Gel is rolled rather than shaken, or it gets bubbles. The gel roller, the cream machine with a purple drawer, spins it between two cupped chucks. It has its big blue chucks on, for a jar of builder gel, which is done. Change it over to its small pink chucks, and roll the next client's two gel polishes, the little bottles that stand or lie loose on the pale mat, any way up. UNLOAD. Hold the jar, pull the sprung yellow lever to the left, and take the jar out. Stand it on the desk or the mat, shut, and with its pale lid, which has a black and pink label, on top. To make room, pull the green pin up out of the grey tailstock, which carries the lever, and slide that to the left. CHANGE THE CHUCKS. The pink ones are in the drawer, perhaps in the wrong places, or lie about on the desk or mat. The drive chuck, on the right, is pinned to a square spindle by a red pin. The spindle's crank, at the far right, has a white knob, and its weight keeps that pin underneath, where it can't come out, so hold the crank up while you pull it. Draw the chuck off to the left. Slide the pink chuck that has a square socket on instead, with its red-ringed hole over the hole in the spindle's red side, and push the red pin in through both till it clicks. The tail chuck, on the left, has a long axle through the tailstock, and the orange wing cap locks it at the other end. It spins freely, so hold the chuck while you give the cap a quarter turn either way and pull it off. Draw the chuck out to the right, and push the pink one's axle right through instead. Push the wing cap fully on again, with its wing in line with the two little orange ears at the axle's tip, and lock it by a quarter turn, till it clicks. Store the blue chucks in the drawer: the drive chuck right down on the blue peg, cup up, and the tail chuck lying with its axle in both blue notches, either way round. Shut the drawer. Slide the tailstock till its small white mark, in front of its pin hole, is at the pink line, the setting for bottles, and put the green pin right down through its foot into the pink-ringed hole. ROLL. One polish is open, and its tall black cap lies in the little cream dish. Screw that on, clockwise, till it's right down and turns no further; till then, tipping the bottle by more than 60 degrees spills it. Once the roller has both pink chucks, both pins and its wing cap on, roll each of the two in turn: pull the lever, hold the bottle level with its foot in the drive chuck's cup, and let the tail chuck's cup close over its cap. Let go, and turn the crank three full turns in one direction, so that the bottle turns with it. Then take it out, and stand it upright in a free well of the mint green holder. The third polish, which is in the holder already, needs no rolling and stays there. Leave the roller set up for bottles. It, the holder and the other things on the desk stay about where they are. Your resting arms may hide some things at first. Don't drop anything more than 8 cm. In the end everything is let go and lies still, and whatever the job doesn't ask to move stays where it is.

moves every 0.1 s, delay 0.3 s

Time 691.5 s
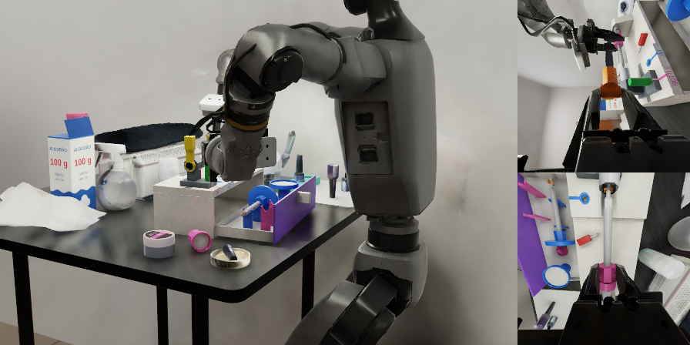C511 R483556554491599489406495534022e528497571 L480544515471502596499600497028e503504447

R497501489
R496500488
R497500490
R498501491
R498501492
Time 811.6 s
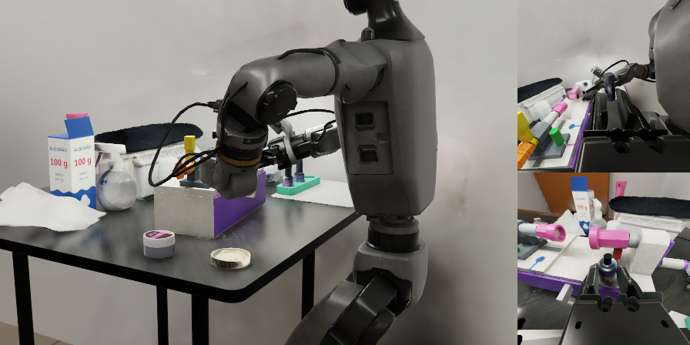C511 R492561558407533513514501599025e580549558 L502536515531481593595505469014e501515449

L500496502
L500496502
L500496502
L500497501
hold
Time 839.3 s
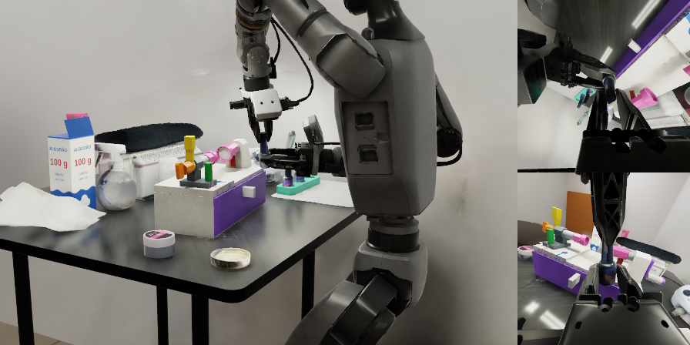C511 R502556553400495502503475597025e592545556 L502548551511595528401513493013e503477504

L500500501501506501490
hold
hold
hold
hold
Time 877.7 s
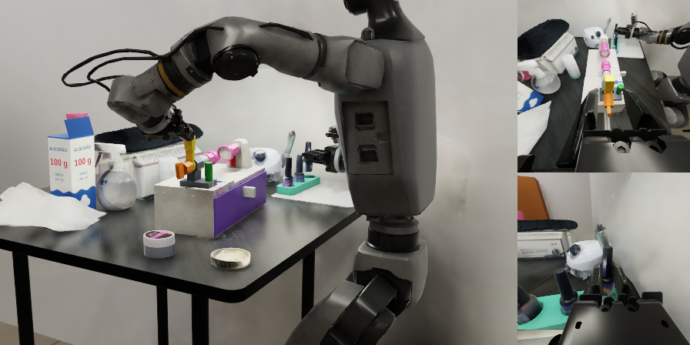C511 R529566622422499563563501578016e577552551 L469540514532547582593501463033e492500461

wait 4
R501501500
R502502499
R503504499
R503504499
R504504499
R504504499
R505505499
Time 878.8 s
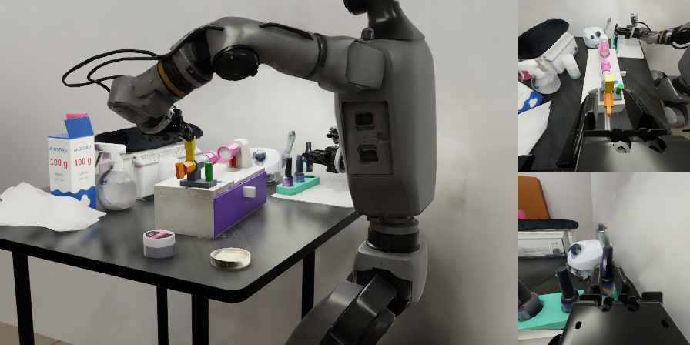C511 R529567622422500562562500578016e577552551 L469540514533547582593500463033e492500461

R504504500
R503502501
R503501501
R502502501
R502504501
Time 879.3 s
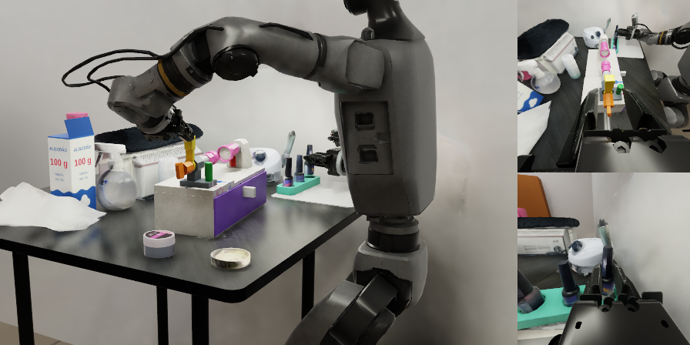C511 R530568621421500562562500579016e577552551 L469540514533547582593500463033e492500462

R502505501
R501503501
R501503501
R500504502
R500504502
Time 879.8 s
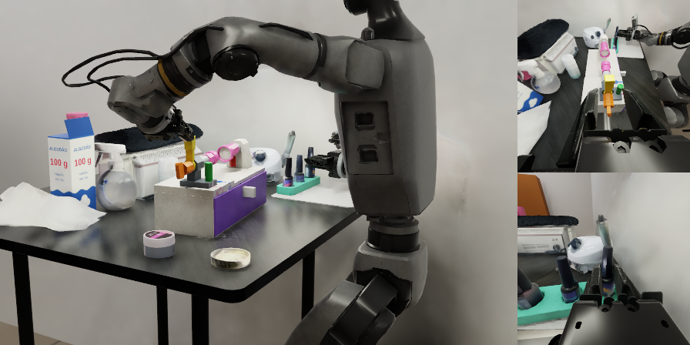C511 R530570621422500562562501578016e577552552 L469540514533547582593500463033e492500462

R500506501
R501506501
R501507501
R500504500
R500503500
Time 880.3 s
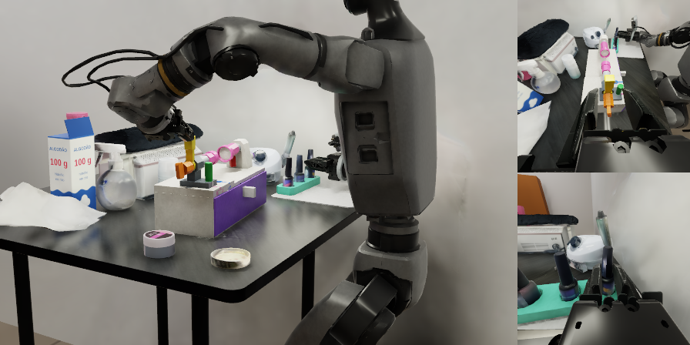C511 R530572621422499562562500578016e576552553 L469540514533547582593500463033e492500462

hold
hold
hold
hold
R500501501499500500514
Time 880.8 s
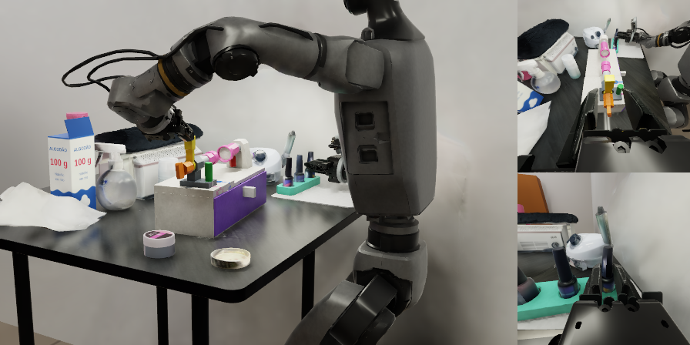C511 R530572621422499562562500578016e575552554 L469540514533547582593500463033e492500462

R500501500499500500513
R500501500499500500509
hold
hold
hold
R506496495
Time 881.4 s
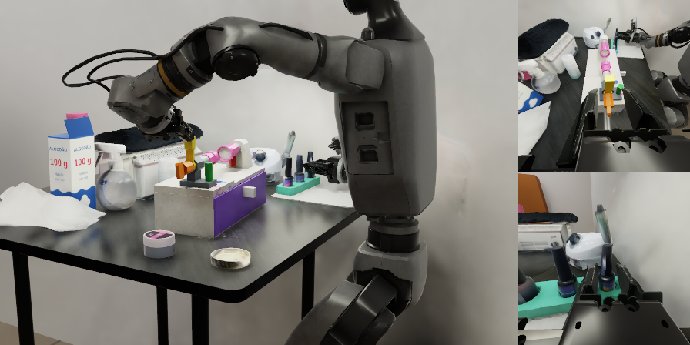C511 R530573621422500562562501578027e577552552 L469540514533547582593500463033e492500462

R512494490
R519487484
R521482480
R524476477501499501513
R526473475501499501513
R515479484501499502506e516493480 Le500500499
R509484489
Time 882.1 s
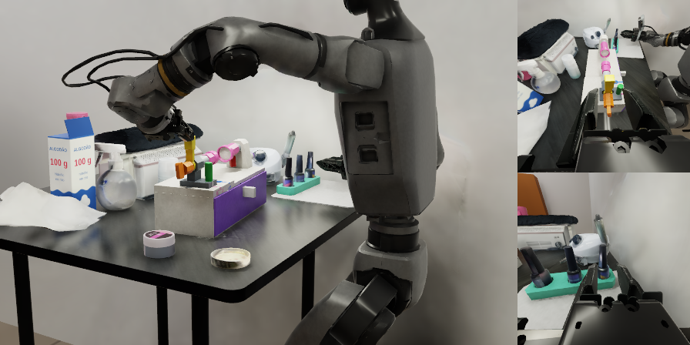C511 R542567613423501564564501577036e584551544 L469540514533547582593500463033e492500461

R504492495e507496496 Le500499499
R503497496e509496499 Le500499499
R506496494
R507496495
R505497497
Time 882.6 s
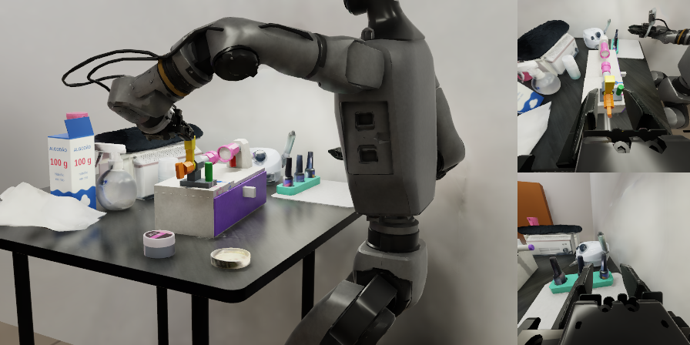C511 R545562610422499562562502578040e589548538 L469540514533546582593501463033e492501461

R502500500
R502501500
R502501500
R502501500
R502501500
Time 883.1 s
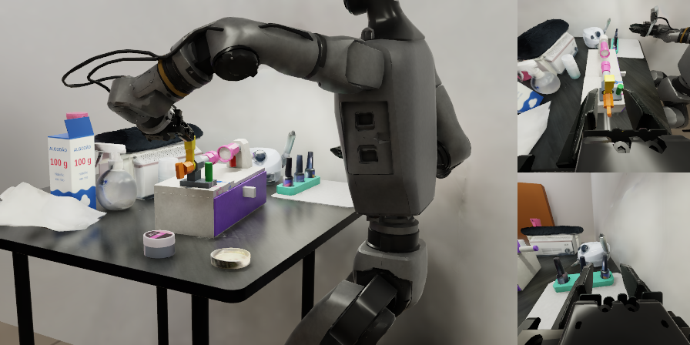C511 R546561609422498562562501578040e591547537 L469540514533546582593500463033e492501461

hold
hold
hold
hold
hold
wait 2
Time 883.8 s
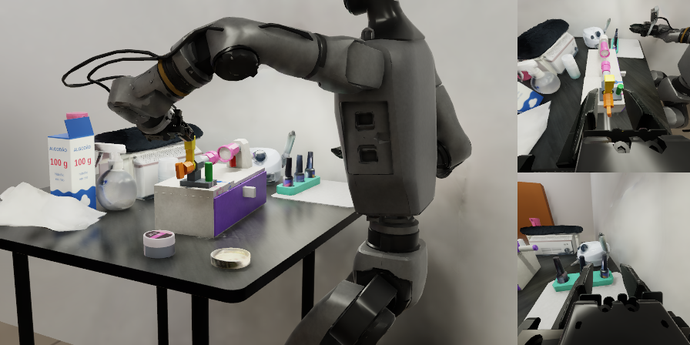C511 R546561609422499562562501578040e591547537 L469540514533546582593500463033e492500461

hold
hold
hold
hold
hold
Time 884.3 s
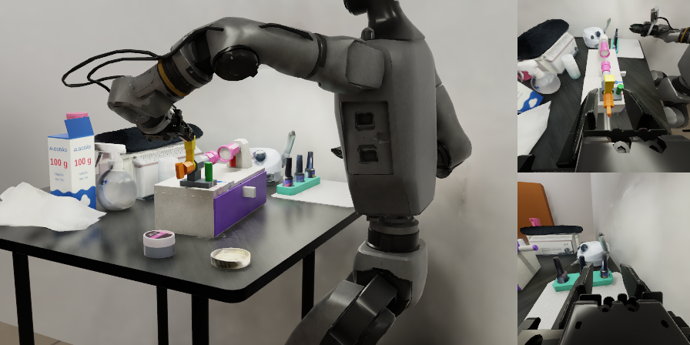C511 R546561608422499562562501578040e591547537 L469540514533546582593500463033e492500461

hold
hold
hold
hold
hold
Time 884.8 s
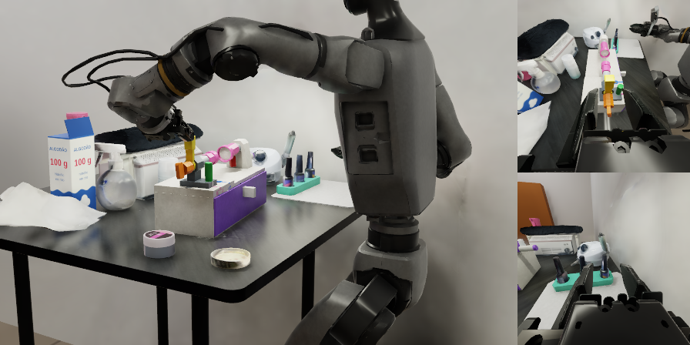C511 R546561608422499562562501578040e591547537 L469540514533546582593500463033e492500461

done
